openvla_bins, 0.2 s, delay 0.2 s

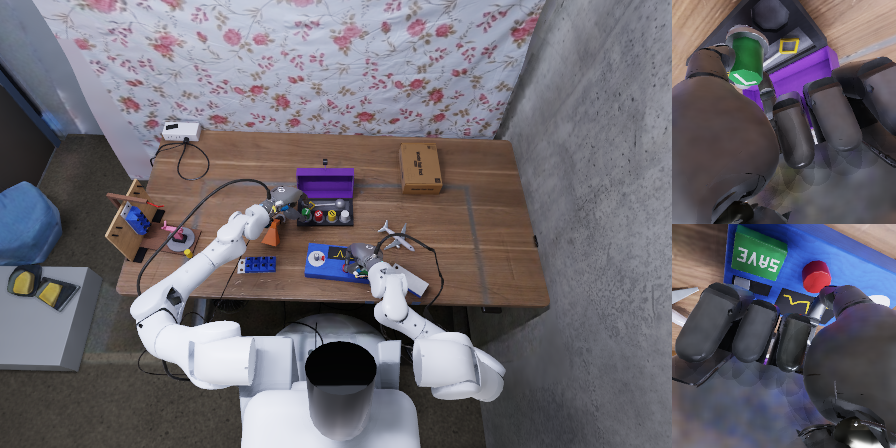R 30 135 1329, -32 53 78, -27 74 -61, 0, tips -48 -160 222, -51 -164 224, -21 -142 134, -1 -145 130, 17 -145 120. L -107 -38 1408, 23 48 85, 5 -88 48, 28, tips -75 149 215, -77 189 216, -35 150 115, -16 152 116, 7 158 113. Camera 1306, 2 -49 -87

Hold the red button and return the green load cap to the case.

128 128 128 128 128 128 0 128 128 128 128 128 128 128 128 128 128 128 128 128 128 128 127 129 133 128 128 127 0 128 128 128 128 128 128 128 128 128 128 128 128 128 128 128
